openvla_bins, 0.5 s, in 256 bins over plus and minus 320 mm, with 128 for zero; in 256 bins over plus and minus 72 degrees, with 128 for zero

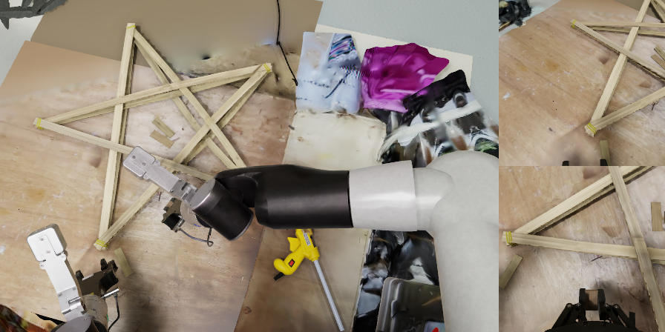R -151 80 951, -43 4 90, 56 -77 31, 14. L -287 194 877, -27 -24 93, 90 -41 15, 40. Camera 987, 0 -36 -93

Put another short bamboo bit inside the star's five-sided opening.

118 83 145 136 122 138 0 128 128 128 128 128 128 146
